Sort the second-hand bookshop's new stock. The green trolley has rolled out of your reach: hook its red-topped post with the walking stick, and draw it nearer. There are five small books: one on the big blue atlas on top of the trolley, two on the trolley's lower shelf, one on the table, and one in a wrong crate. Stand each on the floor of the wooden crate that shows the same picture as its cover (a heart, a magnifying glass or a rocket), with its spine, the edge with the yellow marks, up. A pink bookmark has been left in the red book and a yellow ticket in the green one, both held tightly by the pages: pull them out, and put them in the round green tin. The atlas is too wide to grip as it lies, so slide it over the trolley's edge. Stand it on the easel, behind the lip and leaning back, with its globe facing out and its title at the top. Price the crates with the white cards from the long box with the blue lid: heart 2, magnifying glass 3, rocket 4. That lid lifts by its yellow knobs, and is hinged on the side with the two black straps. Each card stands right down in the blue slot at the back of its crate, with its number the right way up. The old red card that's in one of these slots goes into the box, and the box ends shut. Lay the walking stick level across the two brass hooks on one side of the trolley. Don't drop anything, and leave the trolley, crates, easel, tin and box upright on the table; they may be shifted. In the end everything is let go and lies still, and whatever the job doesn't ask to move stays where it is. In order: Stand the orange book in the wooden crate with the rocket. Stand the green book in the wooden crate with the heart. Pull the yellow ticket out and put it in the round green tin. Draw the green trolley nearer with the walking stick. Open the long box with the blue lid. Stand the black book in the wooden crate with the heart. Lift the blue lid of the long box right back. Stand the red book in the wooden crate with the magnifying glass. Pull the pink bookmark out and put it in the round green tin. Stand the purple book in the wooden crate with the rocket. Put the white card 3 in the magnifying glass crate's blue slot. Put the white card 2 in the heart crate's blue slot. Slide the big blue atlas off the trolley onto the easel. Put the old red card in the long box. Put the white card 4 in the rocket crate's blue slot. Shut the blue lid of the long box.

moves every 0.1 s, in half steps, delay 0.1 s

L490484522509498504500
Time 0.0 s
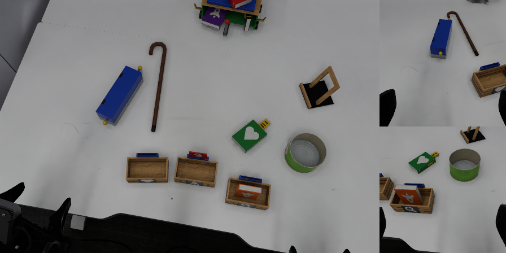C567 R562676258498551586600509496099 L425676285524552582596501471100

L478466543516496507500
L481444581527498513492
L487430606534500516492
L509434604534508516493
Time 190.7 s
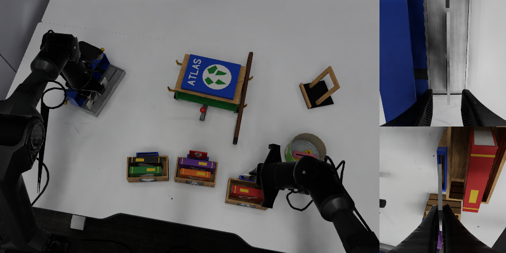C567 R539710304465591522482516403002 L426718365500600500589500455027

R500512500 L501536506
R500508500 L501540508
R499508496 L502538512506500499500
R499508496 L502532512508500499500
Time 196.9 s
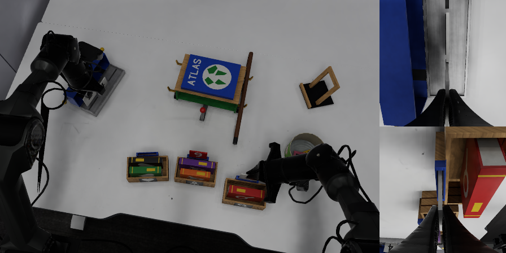C567 R538715305446584510483501402002 L426718365500600501589501455002

R511506502
R511506502
R511506502
R508504500
R506502501
R504500501
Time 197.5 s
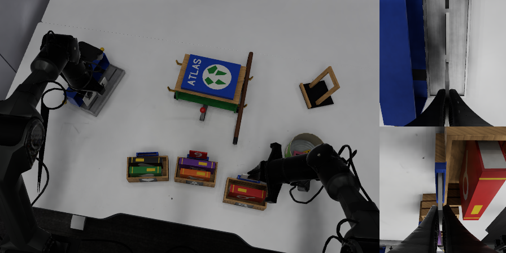C567 R539716305447584510482500402002 L426718365500600501589501455002

hold
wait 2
R500500502500500500514 L519496494502508500499
R500500500500500500507 L538490487504518501499
R500498500500500500509 L556486475508530500499
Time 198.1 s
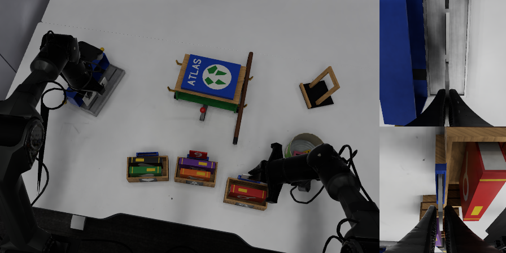C567 R540716305448585510482500402008 L427718365500600501589501454002

R498494500500500502505 L573484466510538500499
R506482499500500502508 L576484461510542500499
R512470498500500502505 L576482459512542500499
R515460495 L571482456512542500499
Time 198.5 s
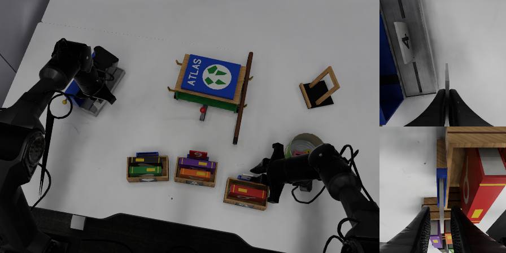C567 R541716305448585510481500402018 L438714359501600506580502440002

R515456493 L569482454512544500499
R511462492 L564484451512544500499
R505470493 L563484447512544500499
R499480494 L561486444512544500499
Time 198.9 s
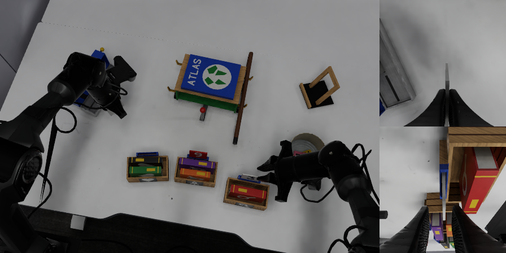C567 R544711305449585510481500402019 L449710351505599511564506424002

R497484494 L560488442512544500499
R495488495 L556492439512546500499
R495488497 L553494437512546500499
R495490497 L551500433512546500499
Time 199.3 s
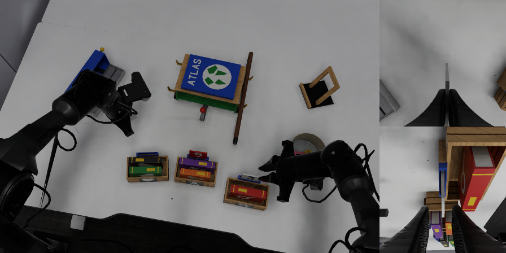C567 R545710305448585510481500402019 L458707341509598516546510411002

R495490497 L547504434510544500499
R495492497 L532506455508532500499
R496494499 L525508461506528501499
R498496500 L522510463506526501499
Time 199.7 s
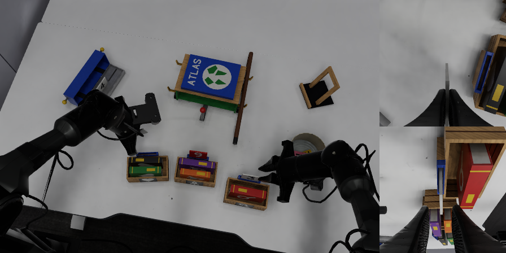C567 R545709304448585509482500402019 L464707331514597518527514405002

L521510461507526503499
L518510468505524503499
L512508479504518501499
L509508482502516502499
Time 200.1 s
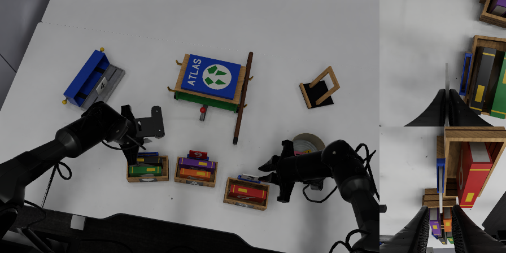C567 R545709304448585509482500402019 L467708326515597518516516403002

L509508482502514502499
L511510482502514502499
L511510482502514502499
L509510482502514502499
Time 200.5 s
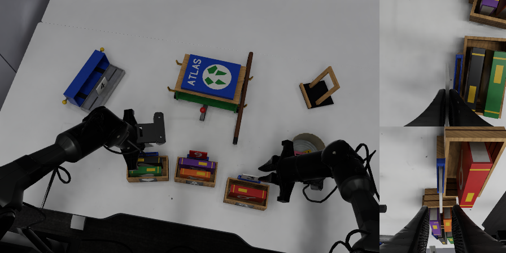C567 R545709304448585509482500402019 L468708323516597518511516402002

L509510482502514502499
L506508489502510502499
L505506493502508500499
L504504497502506500499
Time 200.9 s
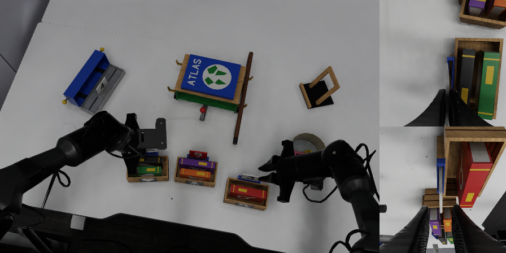C567 R545709304448585509482500402019 L469709321516597517507516402002

L504504497502506502499
L502504498
L502504498
L502504498
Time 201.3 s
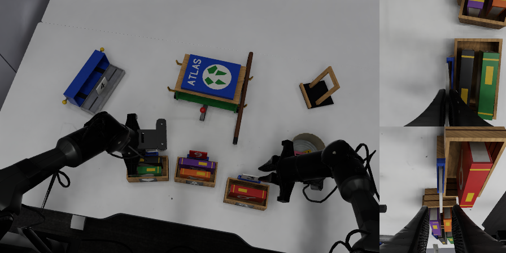C567 R545709304448585509482500402019 L469709321517597518506517402002

L502504500
hold
hold
hold
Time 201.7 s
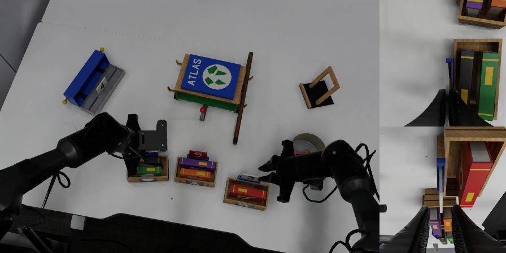C567 R544709304448585509482500402019 L469709321517597518504518402002

hold
R507500513505494493500 L500506500
R513500526510488486500 L500508500
R520500541518478476500 L500514500
R526506550521472470500 L500518498
R530510560522468465500 L500518498
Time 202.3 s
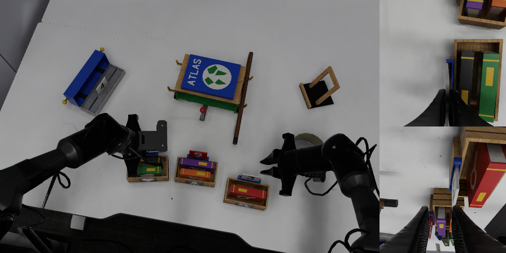C567 R546707309452587512488507401019 L470710321517597519504518402002

R530512563524466463500 L500516500
R529512566523466461496 L500510500
R526512564523466461500 L500508500
R524510565523464461500 L500506500
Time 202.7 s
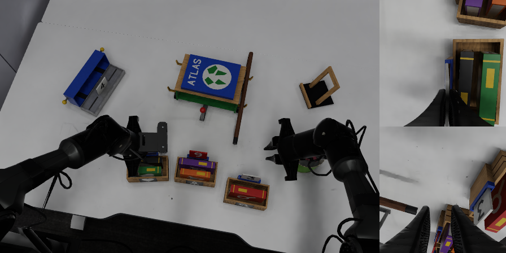C567 R549707317464592515505518402018 L470712321517597519504518402002

R521510567521464461500 L500506500
R517508568521464461500 L500506500
R515508568522464463500 L500504500
R511508567522462463495
